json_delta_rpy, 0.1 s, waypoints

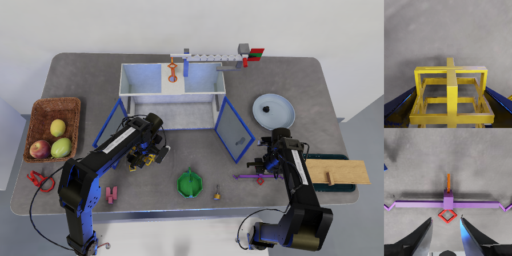R 243 -350 88, -2 0 -100, -1 -100 0, 31. L 325 108 64, -1 2 -100, -85 52 2, 70. Camera 7 -18 1002, 42 -6 -91, -3 -100 5

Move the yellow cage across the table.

{"right": {"position": {"x": -0.2, "y": 0.0, "z": -0.1}, "rotation": {"roll": 0.8, "pitch": 0.0, "yaw": 0.2}, "grip": 0.37}, "left": {"position": {"x": 4.2, "y": -0.2, "z": -12.9}, "rotation": {"roll": 0.1, "pitch": 0.4, "yaw": -4.4}, "grip": 0.33}}
